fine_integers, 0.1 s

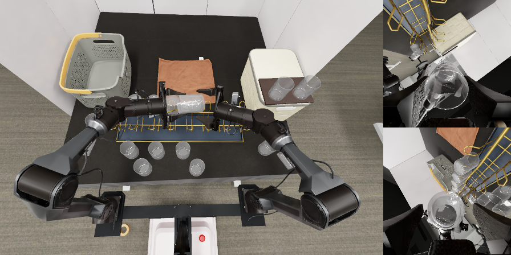R 328 -73 305, 50 79 -35, -60 3 -80, 98. L 328 -7 311, 24 -93 -29, 82 3 58, 65. Camera 0 0 850, 40 -6 -92, -5 -100 4
32761,-7288,30501,-16366,10241,-87,9769,32804,-704,31103,15737,10483,-4623,6517

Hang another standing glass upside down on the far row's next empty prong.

33254,-6448,30665,-16254,10426,-265,5802,32802,-703,31095,15739,10488,-4626,5430
